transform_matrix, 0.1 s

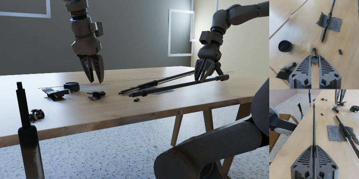R 406 -228 58, 2 58 -81, 100 -3 0, 14. L 641 168 78, 11 -35 -93, -97 -25 -2, 34. Camera -95 773 206, 65 -74 -18, -75 -66 0
right matrix: 0.027 0.999 0.019 0.406 0.814 -0.033 0.580 -0.228 0.580 0.000 -0.815 0.058; gripper: 0.014
left matrix: 0.228 -0.968 0.109 0.641 -0.903 -0.252 -0.349 0.168 0.365 -0.019 -0.931 0.078; gripper: 0.034

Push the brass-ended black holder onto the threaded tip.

right matrix: 0.027 0.999 0.021 0.407 0.819 -0.034 0.573 -0.230 0.573 0.002 -0.819 0.056; gripper: 0.000
left matrix: 0.221 -0.969 0.108 0.642 -0.904 -0.245 -0.349 0.167 0.365 -0.020 -0.931 0.078; gripper: 0.036
